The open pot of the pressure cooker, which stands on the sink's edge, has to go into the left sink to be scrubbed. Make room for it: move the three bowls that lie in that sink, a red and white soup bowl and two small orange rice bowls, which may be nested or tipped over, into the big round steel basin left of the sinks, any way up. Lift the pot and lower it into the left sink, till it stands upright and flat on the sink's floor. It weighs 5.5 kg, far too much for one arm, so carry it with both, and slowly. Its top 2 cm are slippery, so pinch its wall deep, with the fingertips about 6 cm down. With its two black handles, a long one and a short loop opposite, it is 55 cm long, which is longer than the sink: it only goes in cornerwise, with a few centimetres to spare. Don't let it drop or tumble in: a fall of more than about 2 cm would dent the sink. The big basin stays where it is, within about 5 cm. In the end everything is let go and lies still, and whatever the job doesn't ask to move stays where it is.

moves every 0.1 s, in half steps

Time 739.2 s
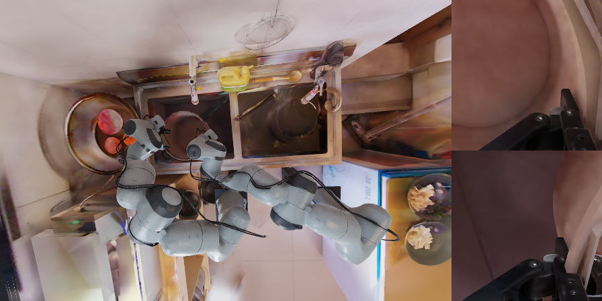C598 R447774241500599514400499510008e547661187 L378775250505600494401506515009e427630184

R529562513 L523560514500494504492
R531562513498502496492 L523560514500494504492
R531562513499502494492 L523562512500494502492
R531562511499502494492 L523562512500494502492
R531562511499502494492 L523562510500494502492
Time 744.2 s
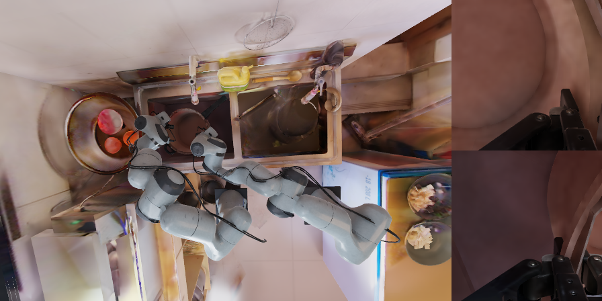C598 R443790247496598520400495507010e546683187 L374797258501600496401501514009e423649194

R562634504490504497490 L552566479497498494492
R560634500492504497490 L552566479497500494492
R560634498492502495490 L552566477497500494492
R560634498492502495490 L552566477497500494492
R560634498492502495490 L552566477497500494492
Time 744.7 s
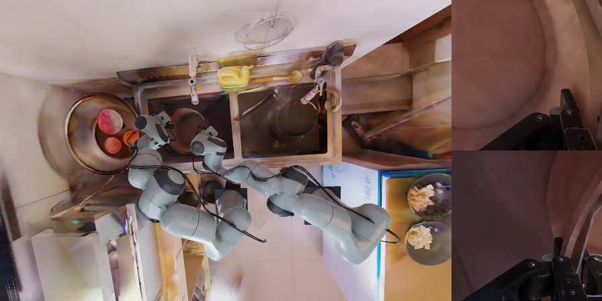C598 R443790248496598519400495507010e547684188 L374797258500600496401501514009e424649194

R560634498494502497490 L552566477497500492492
R560634498494502497490 L552566477497500492492
R560634498494504497490 L552566477497500492492
R546604498494502497490e514552505 L552566477497500492492
R522546500498500498490e506522503 L552566477497500492492
R510516499e500504500 L552566477497500492492
R510518499e500506500 L552566477497500492492
R510518499 L552566477497500492492
R510518499 L552566477497500492492
R510518499 L552566477497500492492
R510518499 L552566477497500492492
R510518499 L552566477497500492492
R510518499 L552566477497500492492
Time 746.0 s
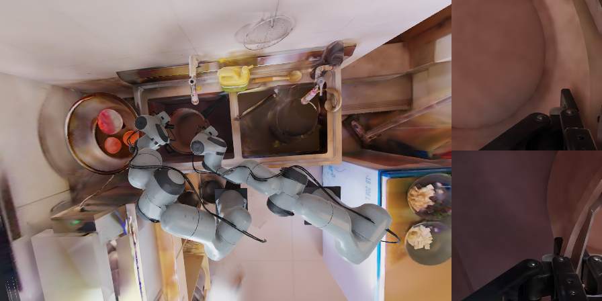C598 R443790248496598518400495507010e547684188 L374797258500600496401501514009e424649194

R510518499 L552566477497500492492
R510518499 L552566477497500492492
R510518499 L552566477497500492492
R510518499 L552566477497500492492
R510518499 L552566477497500492492
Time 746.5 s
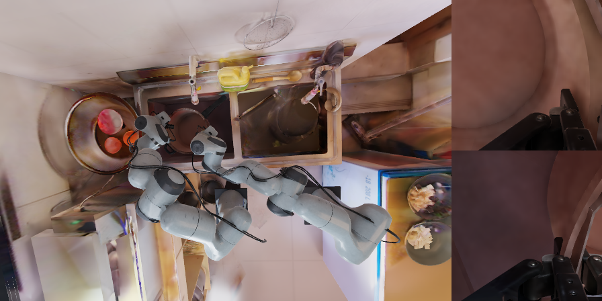C598 R443790248496598518400495507010e547685188 L374797258500600496401501514009e424649194

R510516499 L552566477497500492492
R510516499 L552566477497500492492
R510516499 L500500500500500500492
R510516499
R510516499
R510516499
R510516499 L504504498e500502500
R510516499 L510508497e500504502
R510516499 L512512497498500498492e500504502
R510516499 L512512497e500504502
R510516499 L512512497
R508516499 L512512497
R508516499 L512512497
R508516499 L512512497
R508516499 L512512497
R508516499 L512512497
R508516499 L512510497
R508516499 L512510497
R508516499 L512510497
R508516499 L512510497
R508516499 L512510497
R508516499 L512510497
R508516499 L512510497
R510516499e500500500 L512510497
R510516499e502502502 L512510497
R510516499e502504502 L512510497
R510516499e502504502 L512510497
R510516499 L512510497
R510516499 L512510497
R510516499 L512510497
R510516499 L512510497
R510516499 L512510497
R510516499 L512510497
R510516499 L512510497
R510516499 L512510497
R510516499 L512510497
R510516499 L512510497
R510516499 L512510497
R510516499 L512510497
R510516499 L512510497
R510516499 L512510497
R510516499 L512510497
R510516499 L512510497
R510516499 L512510497
R510516499 L512510497
R510516499 L512510497
R510516499 L512510497
R510516499 L512510497
R510516499 L512510497
R510516499 L512510497
R510516499 L512510497
R510516499 L512510497
R510516499 L512510497
R510516499 L512510497
R510516499 L512510497
R510516499 L512510497
R510516499 L512510497
R504508498 L510504497
R500500500 L508498499500500500492
R500500500500500500526 L508498499500500500521
R500500500500500500526e500502502 L508498499500500500521
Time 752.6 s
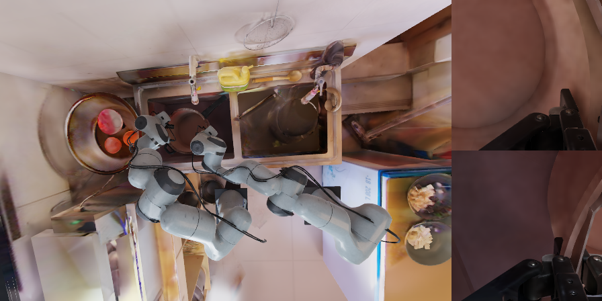C598 R443790248497598518400496507014e547685188 L375797259500600496401501514014e424649194

R500500500500500500526 L508498499500500500520
R495500491498502502518 L505498492500500500510
R491498485496502504509 L497496488
R490498483496502504500 L495496485
R490498481 L497496486
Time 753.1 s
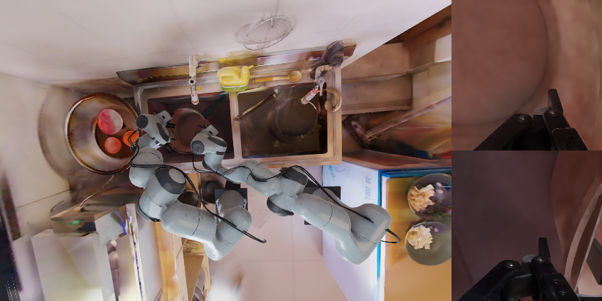C598 R443791249497598520400496506036e547686188 L375797259500600497401500513029e424649195

R494498483 L499496488
R497498490 L501496490
R500498496 L503494494
L502492498
L502492500
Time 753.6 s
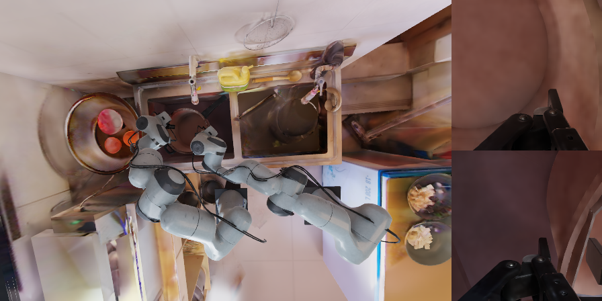C598 R443791248496598518400495506036e547685188 L375798258500600497401501513029e424649194

R502484500 L502478500
R502470498 L502466500
R502448496 L502446500
R506432497 L504430498
R509420495 L505420494
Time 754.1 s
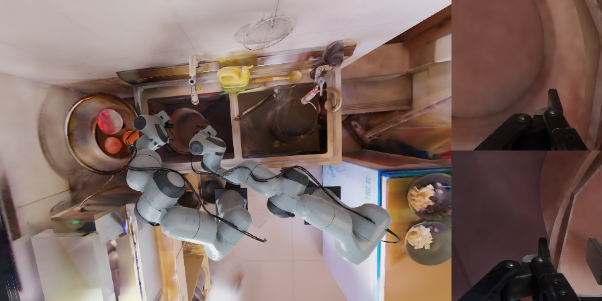C598 R441784249495598519400493507036e546680188 L375791260499600498401499513029e425644193

R513416493 L505416488
R517416492 L505414486494502495500
R521418490497500494500 L507414487494500495500
R523410488497500494500 L509402487494500495500
R525398488497500494500 L511390489497500494500
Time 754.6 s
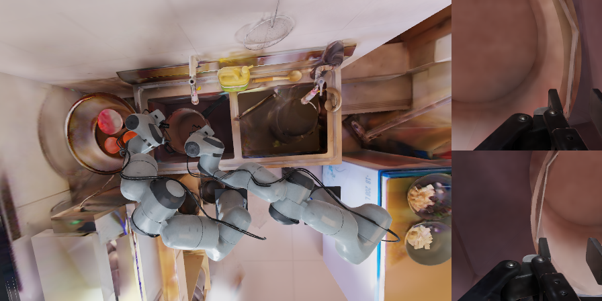C598 R439769249493598519401492507036e547666188 L374775259498600498401498513029e428633189

R529384487497500492500 L513376489497500494500
R533372487497500492500 L515366487497500494500
R542368484497500492500 L516362483497500494500
R550368481497500492500 L518360482497500494500
R565372476497498492500 L520362478499500492500
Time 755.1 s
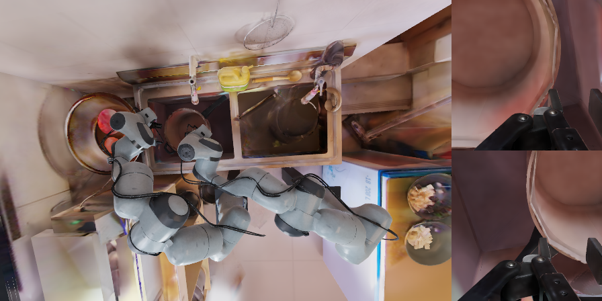C598 R440745249493598520401492508036e550649187 L373751259497600497401497513029e435619182

R577376473495498491500 L520362476499500492500
R591382470495498491500 L521364474499500492500
R602386467495498491500 L519366472499502492500
R604394468497498494500 L521372474499502492500
R602402465497496494500 L520380476501502492500
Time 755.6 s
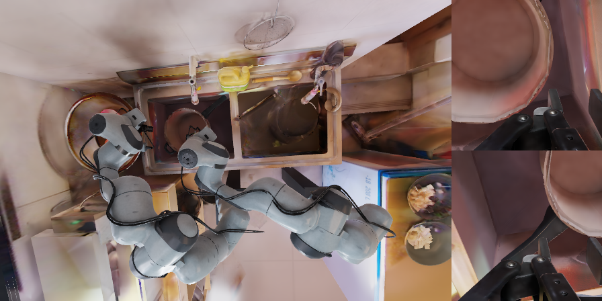C598 R450723247494598520401492509036e558629184 L373726254497600496401497513029e444608174

R589422468497496494500 L520404480501500492500
R575442471497496494500 L519426486501500492500
R556468477495496493500 L519458492501502492500
R542488484495496493500 L516480500501502492500
R531500489494496495500 L516494503501502490500
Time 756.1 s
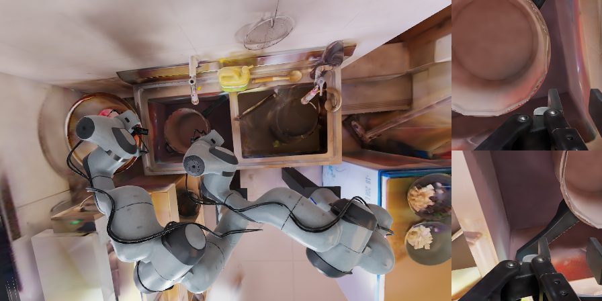C598 R458714244495598520401493509036e566618181 L374714251496600496401497513029e450603170

R525504492496496496500 L516500505501500490500
R521502494496496496500 L514498505501500490500
R516498496496496498500 L511498507501500490500
R514496497 L507496507501502492500
R510496497 L501496508
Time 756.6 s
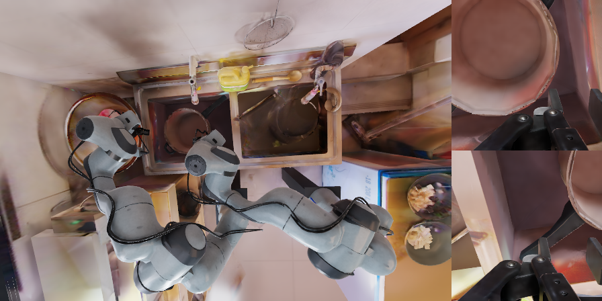C598 R460714244496598519400495507036e566618180 L376715251499600496401500513029e450603170

R507498495 L497496508
R503500494 L495498508
R498502496 L495502506
L498504504
L498506504
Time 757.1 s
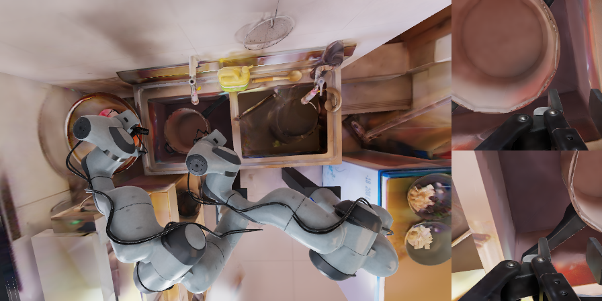C598 R461714243496598518400495507036e567617180 L376714252500600496401501514029e450603170

L498506504
L498504502
hold
hold
hold
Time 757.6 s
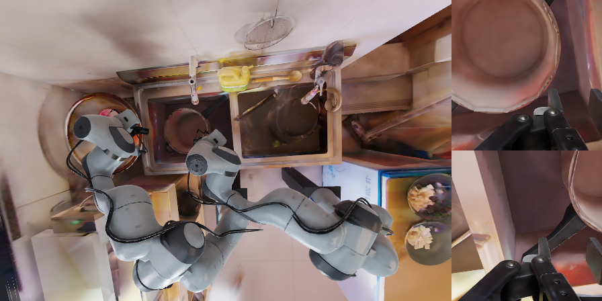C598 R461714243496598518400495507036e567617180 L376714252501600496401501514029e449604171

hold
hold
hold
hold
hold
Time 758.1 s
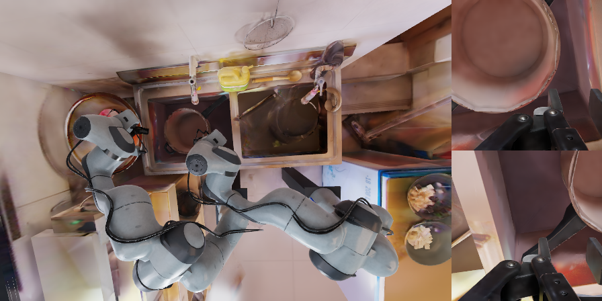C598 R461714243496598518400495507036e567617180 L376714252501600496401501514029e449604171

hold
hold
hold
hold
hold
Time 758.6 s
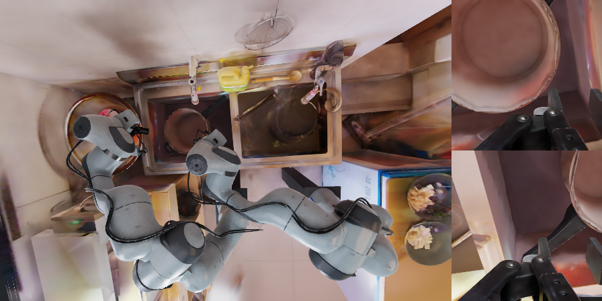C598 R461714243496598518400495507036e567617180 L376714252501600496401501514029e449604171

R498498502
done
